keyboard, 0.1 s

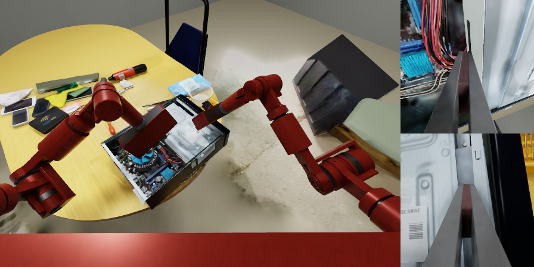R 5 569 479, -43 84 35, 76 12 64, 0. L -96 579 354, 43 90 1, 71 -34 61, 0. Base. Head 0 53. Camera 655, 0 80 60, 100 -1 0

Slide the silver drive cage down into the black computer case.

R> d2 w2 L> d1 w1
